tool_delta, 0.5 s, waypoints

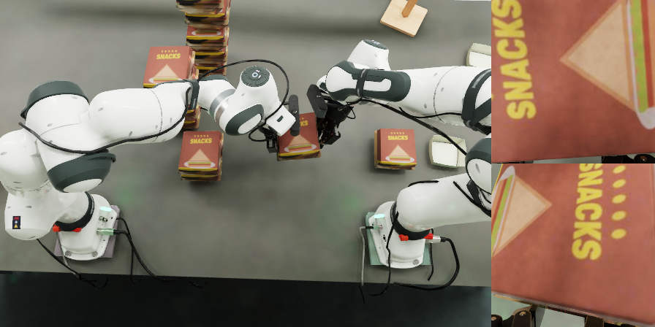R 237 1074 451, -30 85 -43, -15 40 90, 40. L 93 1080 455, 21 98 -8, 1 -8 -100, 60. Camera 1242, 0 94 33, 100 0 0

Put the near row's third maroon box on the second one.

R630478483500504503499 L412517411501499505499
